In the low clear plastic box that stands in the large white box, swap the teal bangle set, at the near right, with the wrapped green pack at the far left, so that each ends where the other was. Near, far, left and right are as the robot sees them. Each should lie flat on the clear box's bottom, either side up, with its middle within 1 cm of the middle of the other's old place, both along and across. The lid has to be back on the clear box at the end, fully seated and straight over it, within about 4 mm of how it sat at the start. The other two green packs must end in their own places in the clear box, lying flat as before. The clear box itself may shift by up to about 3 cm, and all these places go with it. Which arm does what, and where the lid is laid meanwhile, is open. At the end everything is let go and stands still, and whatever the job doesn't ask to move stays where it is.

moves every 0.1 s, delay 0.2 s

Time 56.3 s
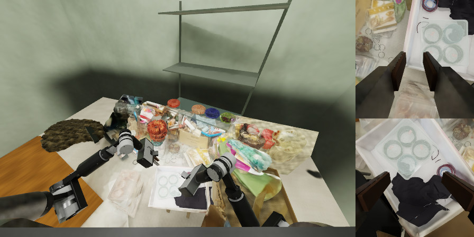C539 R510676326467591527562500578070e582660262 L471676357542591505512500401022e379642307 E500539

B505509497
B504512496
B503515494
B502518493
B500521492
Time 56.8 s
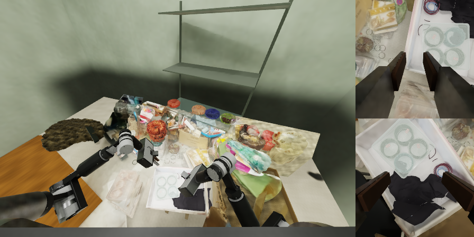C539 R510676326467591527562500578070e583660262 L471676357542591505512500401022e379642307 E500539

B499524491
B498528490
B497531491
B495534493
B494536496
